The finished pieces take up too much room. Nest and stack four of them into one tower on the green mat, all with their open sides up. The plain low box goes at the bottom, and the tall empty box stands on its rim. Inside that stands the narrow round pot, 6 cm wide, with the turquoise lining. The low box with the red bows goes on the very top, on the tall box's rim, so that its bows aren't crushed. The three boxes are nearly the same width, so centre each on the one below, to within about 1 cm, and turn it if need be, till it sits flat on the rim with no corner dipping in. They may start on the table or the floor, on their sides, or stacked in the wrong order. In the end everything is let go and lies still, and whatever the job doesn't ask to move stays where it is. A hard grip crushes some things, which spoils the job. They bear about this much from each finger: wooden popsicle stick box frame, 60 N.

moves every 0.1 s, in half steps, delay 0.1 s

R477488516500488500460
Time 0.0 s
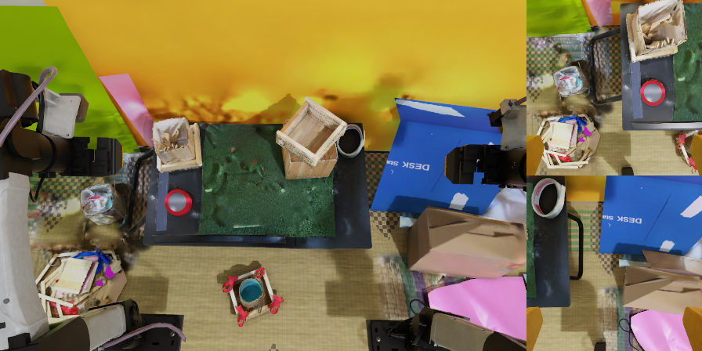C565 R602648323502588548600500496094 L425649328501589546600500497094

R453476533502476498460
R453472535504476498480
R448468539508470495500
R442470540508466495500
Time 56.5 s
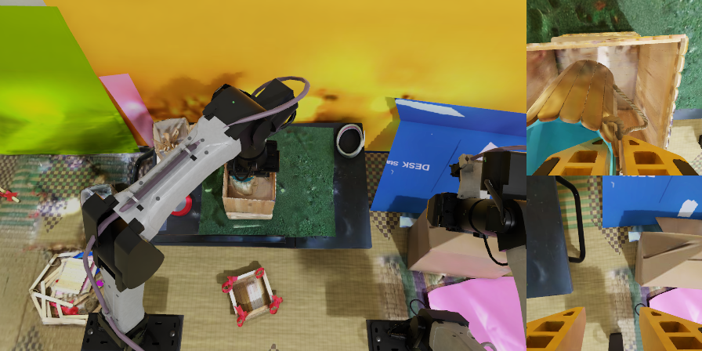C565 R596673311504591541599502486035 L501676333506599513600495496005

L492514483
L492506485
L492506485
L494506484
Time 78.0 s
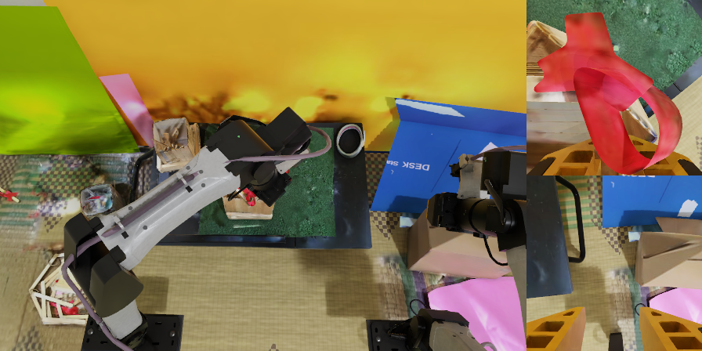C565 R596673311504591541599502486035 L507675326513595527569510429009

L497502494
L497502494
L497502494
L497502494
L497502494
L500500500500500500500
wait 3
L502478500502500498500
L504458502504500496500
L510446495504500496500
L524438496505500491500
L520458500503500492500
L515478505503498494500
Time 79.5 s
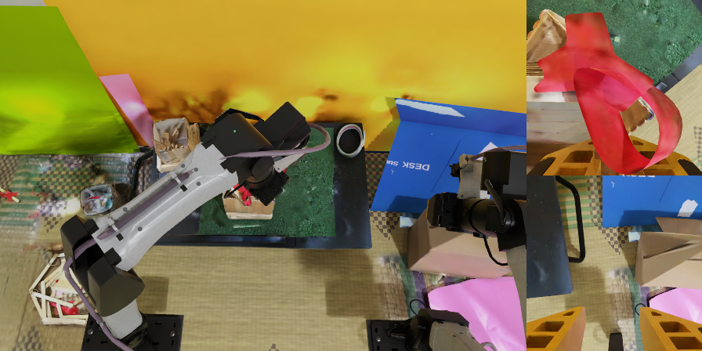C565 R596673311504591541599502486035 L505670324511596525569510428009

L509492505502498498500
L507492505
L509490505
L510488503
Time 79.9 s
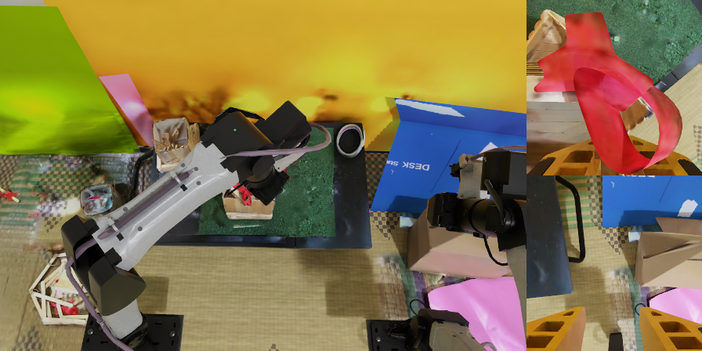C565 R596673311504591541599502486035 L505670324511596524569510428009

L510488503
L510488503
L510490503
L511488505
L509488505
L511490505
L511488505
L511488505
L511488505
L511488505
L509488505
L507488505
L509490505
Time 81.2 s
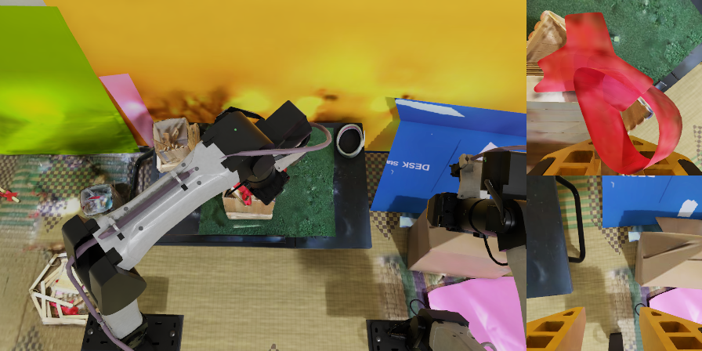C565 R596673311504591541599502486035 L505670324511596524569510428009

L508490503
L508488503
L507490505
L507488505
L507490505
L509488505
L508488503
L508490503
L506490503
L507490505
L506488503505498491500
L506486501507498487500
L510490495507500487500
L507492485503500490500
L508488483503498490500
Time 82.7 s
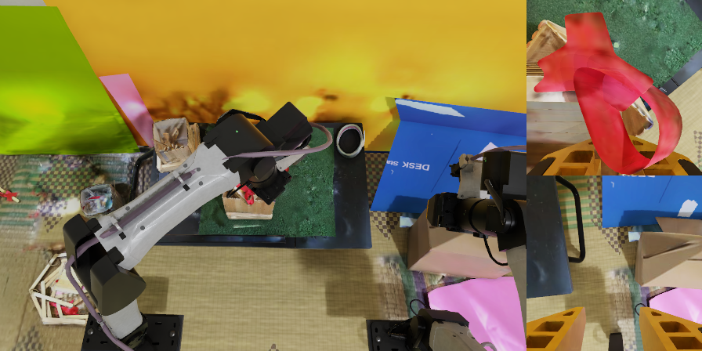C565 R596673311504591541599502486035 L506672325512596526569510428009

L510484483505498487500
L509488485503500490500
L505490487503500490500
L505488489503500490500
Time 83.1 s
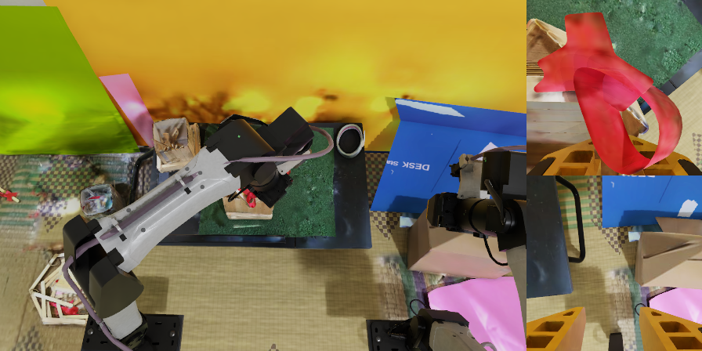C565 R596673311504591541599502486035 L507673325513596526569510429009

L503486490501500490500
L503484490501500490500
L501486492501500492500
L497492494501500494500
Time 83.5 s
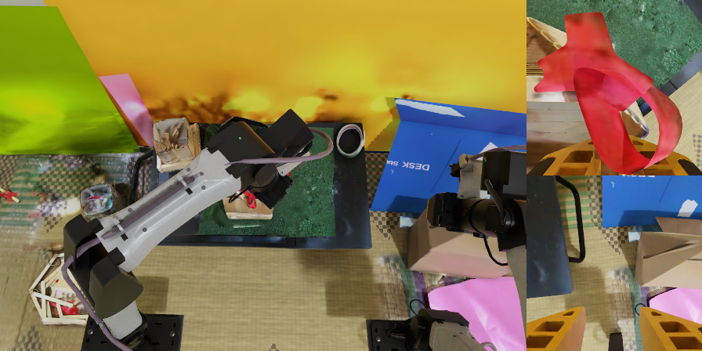C565 R596673311504591541599502486035 L507675325513596526569510428009

L498494496502500496500
L496496498500500498500
L494500501500502500500
L496500500
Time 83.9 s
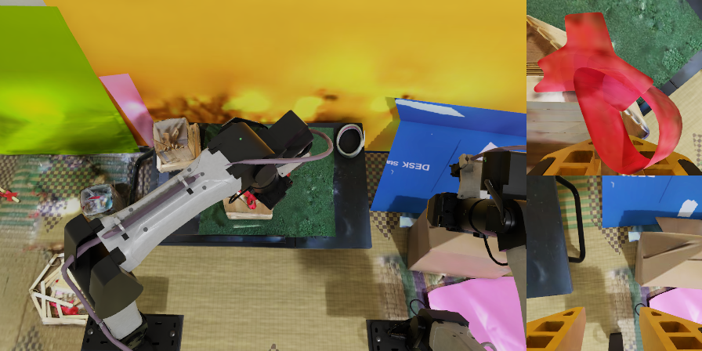C565 R596673311504591541599502486035 L507675325513596525569510428009

L496500500
L496500500
L496500500
L496500500
L496500500
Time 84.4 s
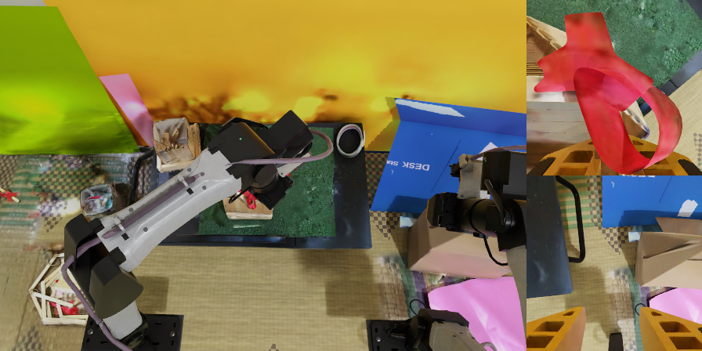C565 R596673311504591541599502486035 L507675325513596525569510428009

L496500500
L496500500
L500500500
hold
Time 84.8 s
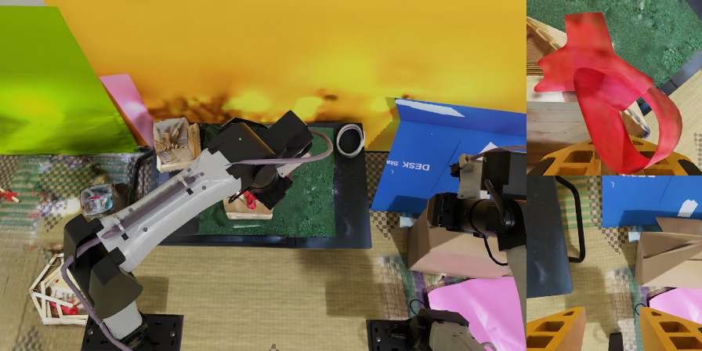C565 R596673311504591541599502486035 L507675325513596525568510428009

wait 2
L502478502502500498500
L506458501504500496500
L501450506504500496500
L501446514507500493500
L501462512505500493500
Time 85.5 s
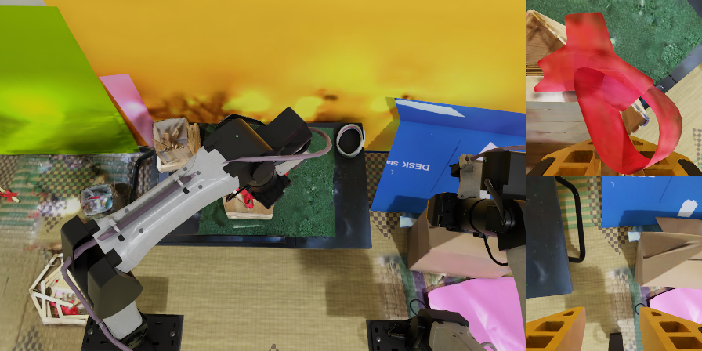C565 R596673311504591541599502486035 L506672324513596525568510428009

L505472508503502492500
L508476503503502492500
L510476501503502492500
L510476501503502494500
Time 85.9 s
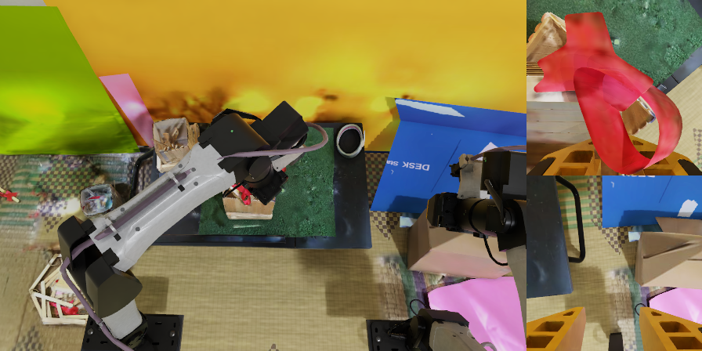C565 R596673311504591541599502486035 L505671325513596525569509428009

L510476501503502494500
L510476501503502494500
L510474501503502494500
L510474503503502494500
L510474503505502493500
L512474503505502491500
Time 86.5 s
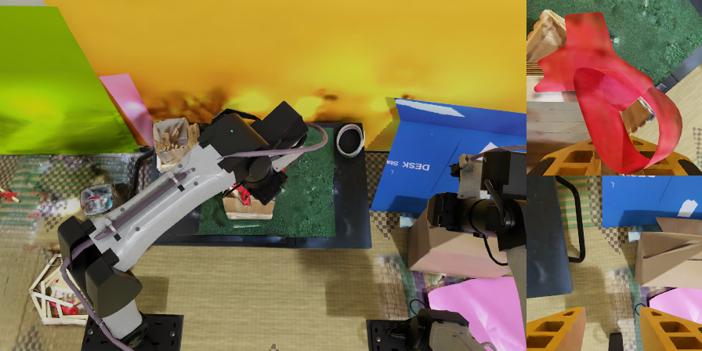C565 R596673311504591541599502486035 L505671325513596524569509428009

L512476503505502493500
L510476503505502493500
L510476503505502493500
L510476503505502493500
L512476503505502493500
L510476503505502493500
L510476503505502493500
L510478503503502494500
L510478503503502494500
L510478503503502494500
L510480501503502494500
L508482501503502494500
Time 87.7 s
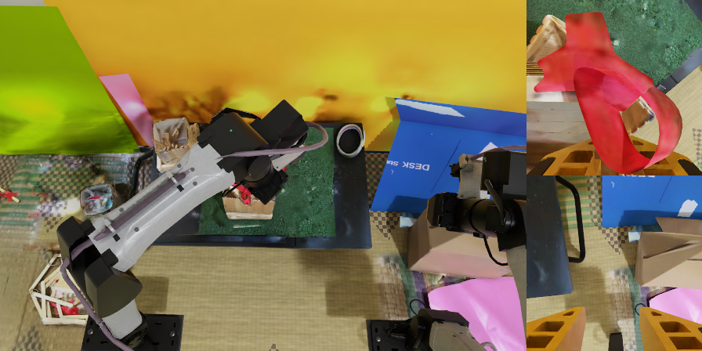C565 R596673311504591541599502486035 L505670325513596525569509428009

L508482501503502494500
L508482501503502494500
L508482501503500494500
L508482501503500494500
L504486500503500494500
L502492496503500494500
L497496494504502496500
L493504491
L493510491
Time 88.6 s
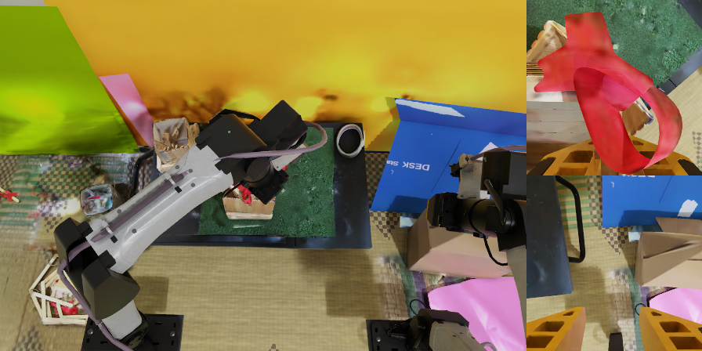C565 R596673311504591541599502486035 L506670325515595526568509428009

L495508492
L495510494
L498510496504500498500
L498508496
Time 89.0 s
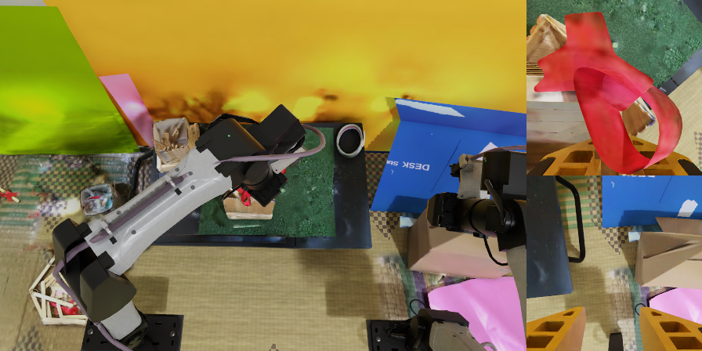C565 R596673311504591541599502486035 L505672325516595526568509427009

L495504494
L496500496
L496504498500500502500
L496508498498500504500
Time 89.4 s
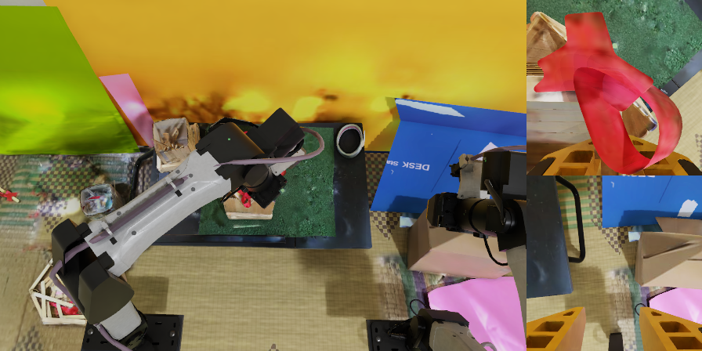C565 R596673311504591541599502486035 L505674325516595527568509427009

L496514500497500506500
L496514500497500506500
L498512500496500504500
L498512500
L498512500
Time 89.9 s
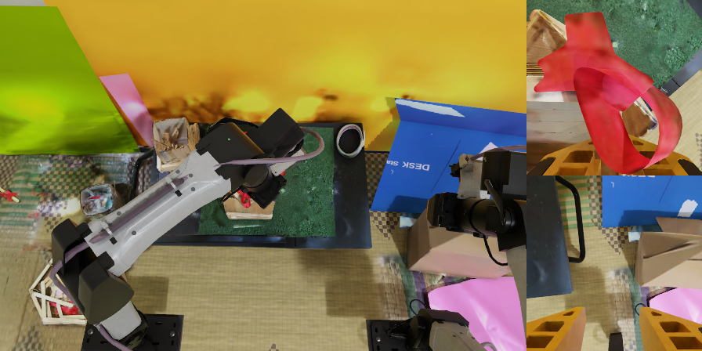C565 R596673311504591541599502486035 L505674325516595526568509427009

L498512500
L500512500
L500512500
L500512500
L500512500
L500512500
L500510500
L500508500
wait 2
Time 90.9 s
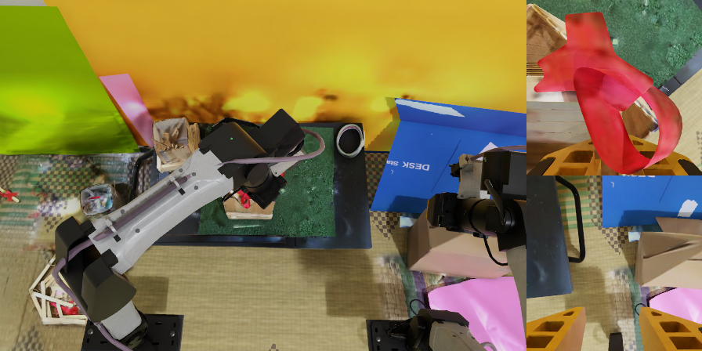C565 R596673311504591541599502486035 L505675325514596525568509427009

hold
L504498504
L509496507502500500500
L511494511
L500500500500500500500
L500500500
hold
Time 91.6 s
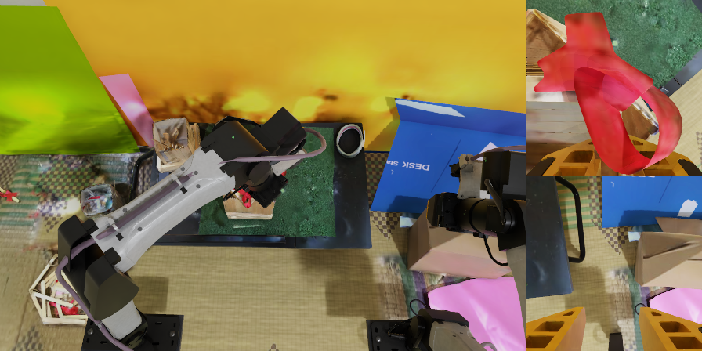C565 R596673311504591541599502486035 L505675325514596525568509427009

hold
L500500500500500500533
L500500500500500500533
L500500500500500500518
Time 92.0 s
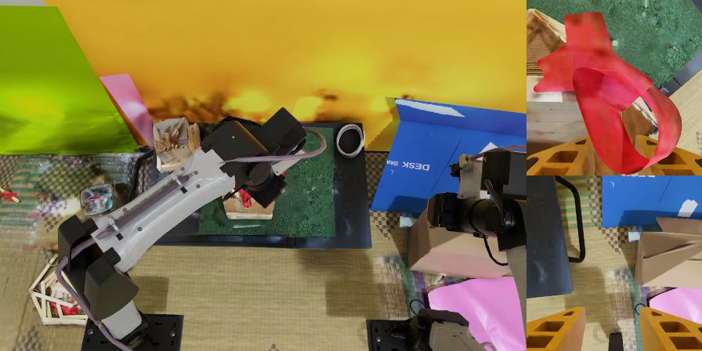C565 R596673311504591541599502486035 L505675325514596525568509427032

hold
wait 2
L505476493
L513452489500500498500
L517428490503500494500
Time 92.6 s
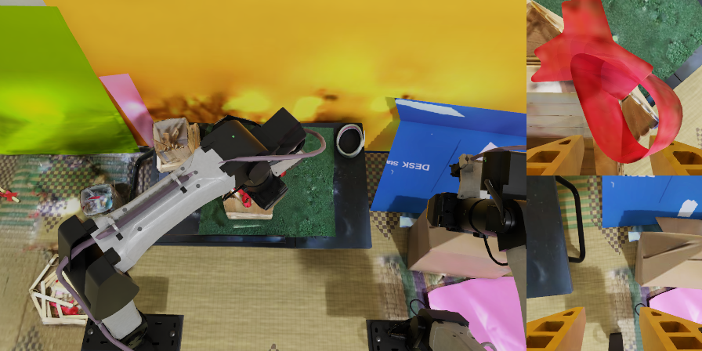C565 R596673311504591541599502486035 L505675325513596524568509427040

L517420492505500493500
L503424492509500489500
L495430494513502485500
L483428492513502485500
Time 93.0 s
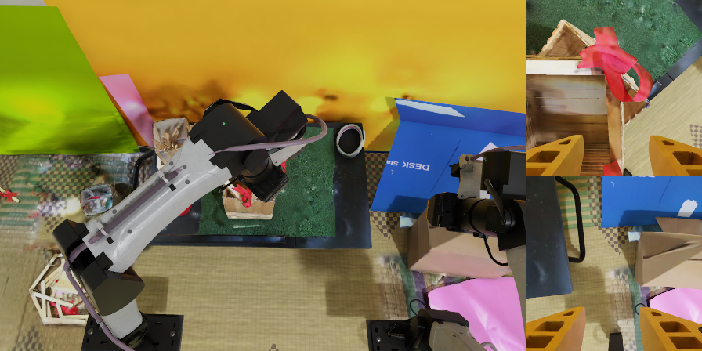C565 R596673311504591541599502486035 L504664324514596525568509427040

L475408486518504480500
L449414489516504482500
L427432489513506489500
L428458487506506495500
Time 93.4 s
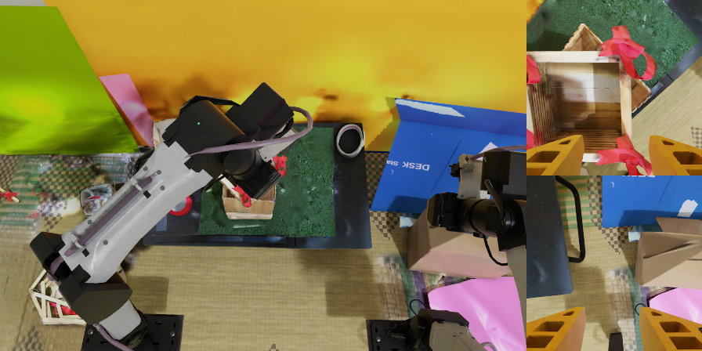C565 R596673311504591541599502486035 L499655324519593531568510428040

L428494485500508502500
L434518486496508502500
L437524488496506502500
L459510490500506498500
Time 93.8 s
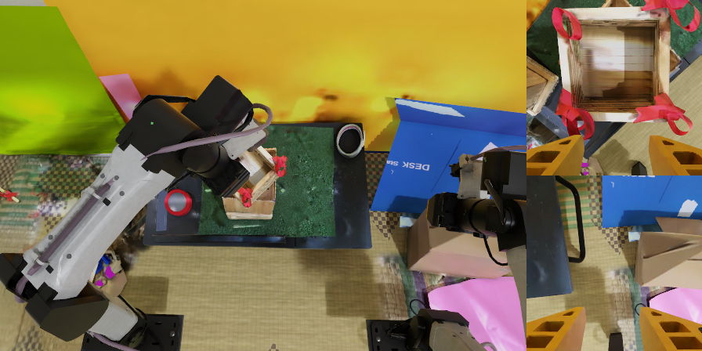C565 R596673311504591541599502486035 L486655324517594530568511428040

L467498487502506496500
L471494487504504496500
L469494487504502496500
L475494488504502496500
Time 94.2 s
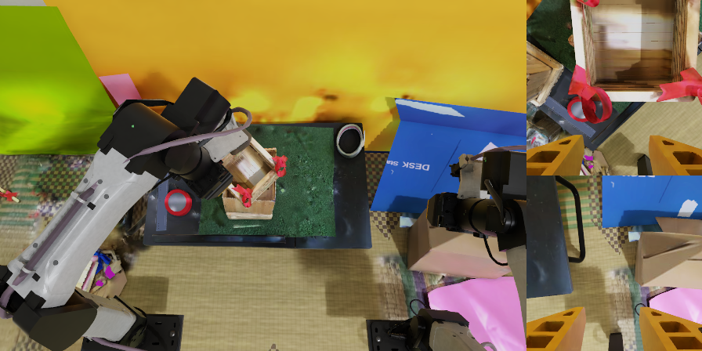C565 R596673311504591541599502486035 L480657323516594529568511427041

L479494490504500496500
L483496490504500496500
L485496489503500494500
L483494490503500494500
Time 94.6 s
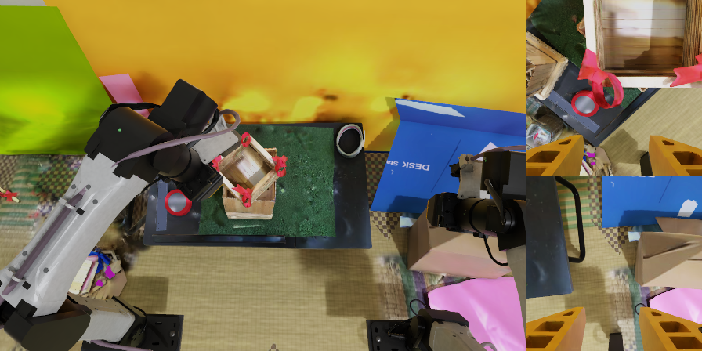C565 R596673311504591541599502486035 L476657323515594530568512428041

L483494490503500494500
L489494491504502496500
L497494492
L501494492
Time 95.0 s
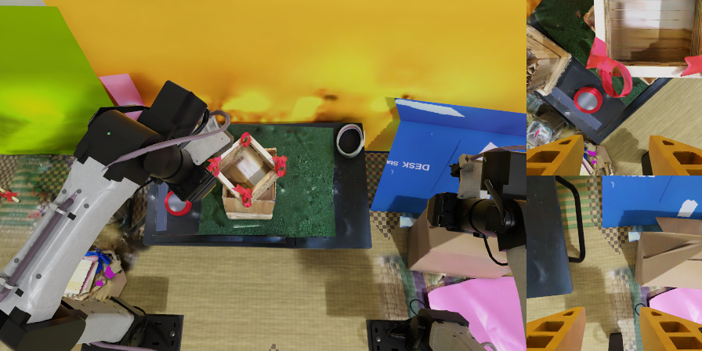C565 R596673311504591541599502486035 L473657322515594530569512428041

L501494492
L501494492
L501494492
L501494492
L501494494
